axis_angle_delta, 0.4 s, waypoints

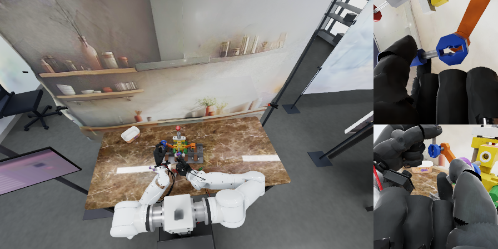R 383 -7 249, 98 9 18, -7 -69 72, 9, tips 17 -134 201, 20 -151 184, -24 -127 100, -12 -128 91, 9 -120 81. L 468 86 300, 53 -68 51, 79 62 -1, 14, tips -17 131 200, -10 147 189, -28 125 101, -16 123 93, 2 118 87. Camera -116 -40 1262, 62 -4 -79, -9 -100 -2

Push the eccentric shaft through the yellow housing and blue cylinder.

right position: 0.1 0.0 0.3; rotation: 0.90 0.13 -0.42 0.7; gripper: 0.0; thumb: 0.0 0.0 0.0; index: 0.0 0.0 0.0
left position: 0.7 -0.1 -0.1; rotation: -0.59 0.57 -0.58 0.8; gripper: 0.0; thumb: 0.0 0.0 0.0; index: 0.0 0.0 0.0; middle: 0.0 0.0 0.0
